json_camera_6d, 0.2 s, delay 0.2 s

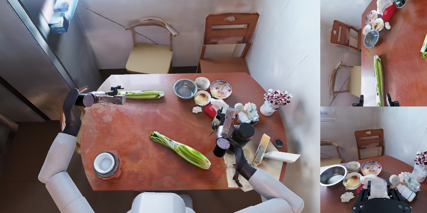R 361 23 1101, 31 -68 67, 95 26 -17, 36. L -217 -68 1111, 52 -14 84, 0 99 17, 58. Camera 1241, -2 -49 -87
{"right": {"position": [0.361, 0.023, 1.101], "rotation": [0.056, -0.687, -0.724, 0.951, 0.259, -0.172], "gripper": 0.036}, "left": {"position": [-0.217, -0.068, 1.111], "rotation": [0.852, 0.091, -0.515, -0.003, 0.986, 0.168], "gripper": 0.058}}

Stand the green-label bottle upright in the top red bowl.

{"right": {"position": [0.360, -0.008, 1.046], "rotation": [0.056, -0.682, -0.729, 0.951, 0.260, -0.170], "gripper": 0.000}, "left": {"position": [-0.217, -0.068, 1.112], "rotation": [0.852, 0.090, -0.516, -0.003, 0.986, 0.167], "gripper": 0.058}}
